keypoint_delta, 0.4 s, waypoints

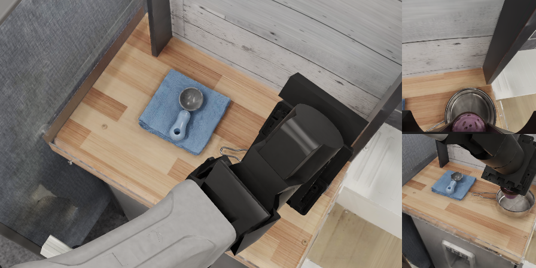R 119 687 218, 46 70 55, 77 0 -64, 48. Camera 766, 0 93 36, 100 0 0

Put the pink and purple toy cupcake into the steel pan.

R520506515520487500499486517
